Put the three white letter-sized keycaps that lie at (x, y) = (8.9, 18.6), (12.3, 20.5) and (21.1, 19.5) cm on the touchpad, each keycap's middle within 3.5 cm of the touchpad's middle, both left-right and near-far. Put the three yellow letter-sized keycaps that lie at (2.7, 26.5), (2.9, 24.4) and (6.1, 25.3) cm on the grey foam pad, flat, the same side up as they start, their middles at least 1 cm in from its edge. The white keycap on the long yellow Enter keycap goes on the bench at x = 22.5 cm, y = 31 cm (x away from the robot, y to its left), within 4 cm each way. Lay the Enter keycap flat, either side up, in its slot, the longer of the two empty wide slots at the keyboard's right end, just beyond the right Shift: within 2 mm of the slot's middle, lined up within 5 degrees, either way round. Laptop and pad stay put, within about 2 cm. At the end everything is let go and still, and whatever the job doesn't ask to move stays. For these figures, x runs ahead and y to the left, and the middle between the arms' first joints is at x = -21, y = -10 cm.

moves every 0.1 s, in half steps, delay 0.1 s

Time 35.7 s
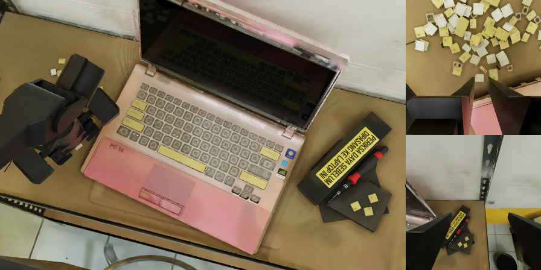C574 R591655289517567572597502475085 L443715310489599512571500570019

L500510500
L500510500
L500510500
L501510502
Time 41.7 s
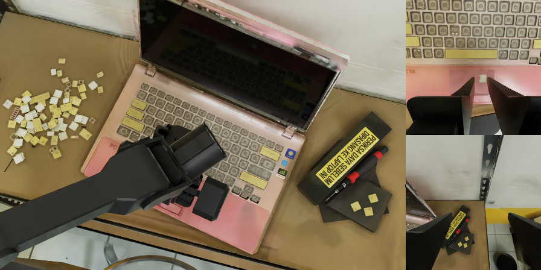C574 R591655289517567572597502475085 L489707293515597520590495458019

L436428564500518465500
L460458538499512478500
L488484512500504491500
L503500497
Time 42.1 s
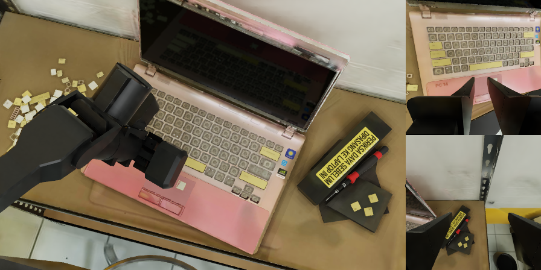C574 R591655289517567572597502475085 L481696302534592518584479449019

hold
hold
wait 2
L493506508503500501500
L468522532507500501500
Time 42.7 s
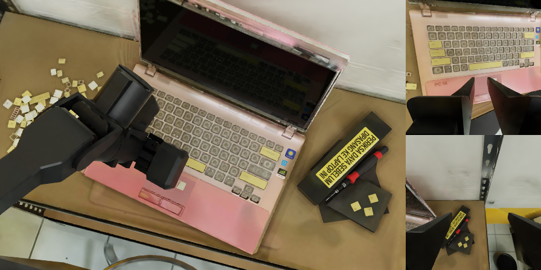C574 R591655289517567572597502475085 L480696302534592518584478450019

L432542559514498502500
L399554574521496504500
L378562570525496506500
L369562559526496510500
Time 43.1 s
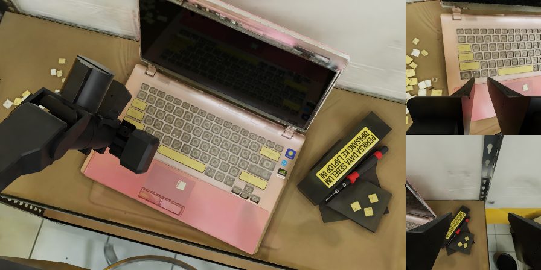C574 R591655289517567572597502475085 L465704313533590528585485449019

L372556542525496511500
L395544525518496512500
L435526512512498508500
L473510503
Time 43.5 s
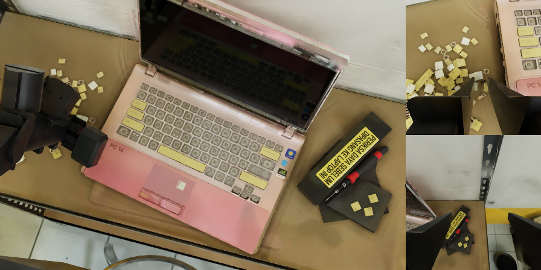C574 R591655289517567572597502475085 L443714320526587542586498450019

L494502501
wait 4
L500502500
L502506499
L500510500
